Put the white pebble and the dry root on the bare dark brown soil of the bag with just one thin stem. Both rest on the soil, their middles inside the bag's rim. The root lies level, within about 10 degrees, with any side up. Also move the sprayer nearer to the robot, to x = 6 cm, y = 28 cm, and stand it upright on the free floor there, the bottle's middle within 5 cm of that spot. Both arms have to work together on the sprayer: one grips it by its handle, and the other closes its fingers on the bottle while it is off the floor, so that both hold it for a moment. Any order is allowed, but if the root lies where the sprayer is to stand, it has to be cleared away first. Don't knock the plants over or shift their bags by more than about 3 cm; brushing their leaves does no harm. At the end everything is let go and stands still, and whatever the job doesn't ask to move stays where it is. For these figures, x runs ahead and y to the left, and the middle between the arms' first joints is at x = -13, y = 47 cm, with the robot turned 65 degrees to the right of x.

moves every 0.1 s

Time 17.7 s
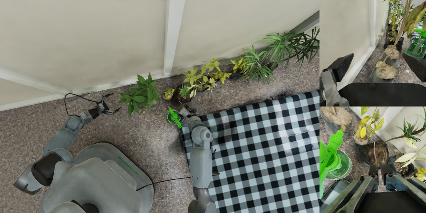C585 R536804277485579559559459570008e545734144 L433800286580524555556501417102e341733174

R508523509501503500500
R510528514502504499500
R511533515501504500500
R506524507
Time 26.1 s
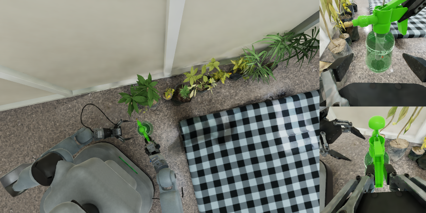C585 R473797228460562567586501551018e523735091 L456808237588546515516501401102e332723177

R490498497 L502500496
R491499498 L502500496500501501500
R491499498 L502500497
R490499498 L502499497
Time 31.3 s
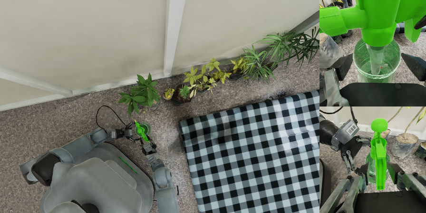C585 R468808227459561568586501551041e519738091 L470828234587547513514501401099e341738186

R502504498499500500507
R502503498 L500499502
R503502499 L501499502
R502501499 L500499502
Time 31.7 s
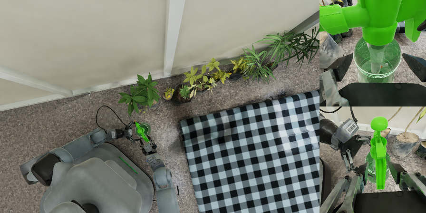C585 R468809227459561567586502551045e519738091 L470828234587547513514501401101e340737185

hold
R504496495 L487492500
R506492491 L474485498
R505489489 L467485496
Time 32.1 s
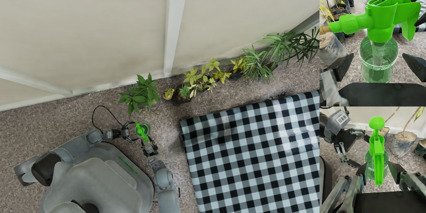C585 R470807224459562567586502551045e521735089 L463824234587547514515502401101e336732185

R504488489 L469482499498499501500
R505488489 L470480503497497502500
R505489490 L473480504498497503500
R505489490 L476478508497495504494
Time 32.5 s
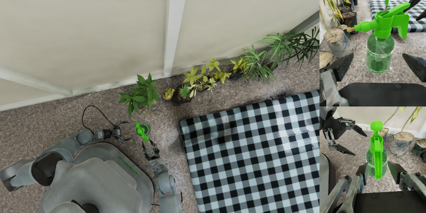C585 R473803220459562567586502551045e524730085 L452816236585550516520498402100e329721182

R505489489 L478476513496493504494
R505489489 L480473516496492504495
R503492494 L487484509498495502500
R503492494 L488483510498495502494
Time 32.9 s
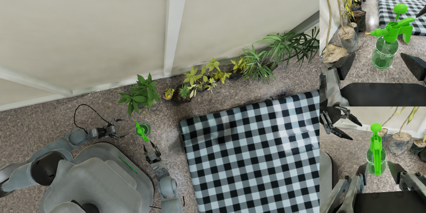C585 R475800216459562567586502551045e526724082 L444808241581555521529494405094e324712179

R504491491 L483480515494492503494
R505490489 L482473519494491503500
R502492493 L488482512497495502500
R502492493 L488482512496494502494
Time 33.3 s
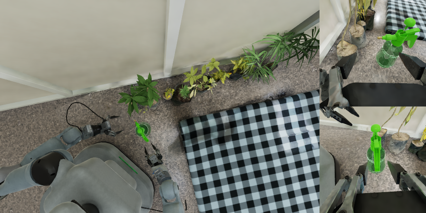C585 R477797213459562567586502551045e528719080 L438800247576560526540488409089e323705177

R504490491 L483481517493491502494
R506489489 L483477520494491502500
R505488488 L484482524493489501493
R505487487 L485484528493488500494
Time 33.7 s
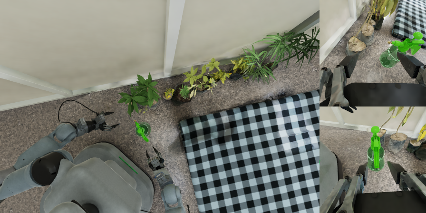C585 R480792208459562567586502551045e532711078 L431792256571564530554479418081e323702174

R504489489 L487489525495490501500
R501494495 L490495528495490500493
R499498499 L492499533494487498494
L492501530496489499500
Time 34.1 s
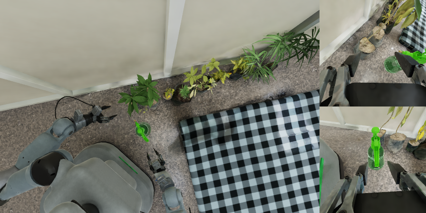C585 R481791206459562567586502551045e534706077 L427790268566566536566472431074e325708173

L494507528496490499493
L496512532496489498493e503521515
L497513534496489498495e502520520
L499517530496490499494
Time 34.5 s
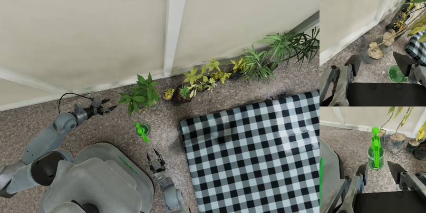C585 R481791206459562567586502551045e534706077 L425795281561567542575466444066e327716178

L501520530496489499495
L503521530496489499500e506523522
L505522528496490500495e503519529
L507525525495491502500
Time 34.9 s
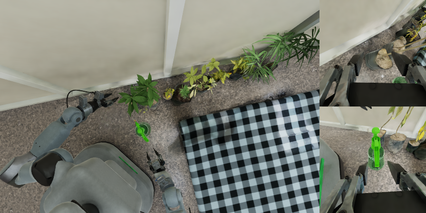C585 R481790206459562567586502551045e534706077 L426803293554570547583464459060e330726187

L509525522495491502500
L512524522496492503500e510521530
L513527519495493505500e508518537
L513527517496494506500
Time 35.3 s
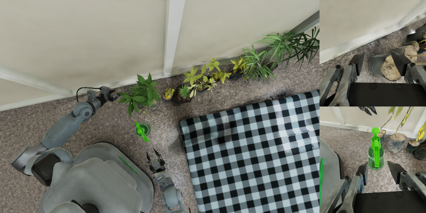C585 R481790206459562567586502551045e534706077 L429814302543576548590467472059e336736198

L517528514495495507500
L519530512494495508500e521521537
L521528513495495509500e521518543
L512518507497499506500
